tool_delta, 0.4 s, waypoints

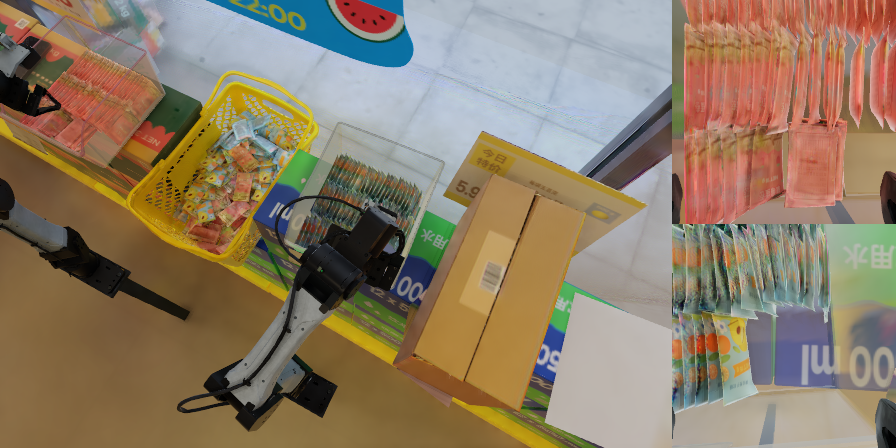R 53 796 256, 24 87 43, 89 -1 -46, 98. L -688 806 634, 21 90 39, 88 0 -47, 98. Camera 1208, -1 93 37, 100 1 0

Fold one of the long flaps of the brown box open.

R517502455499512510488
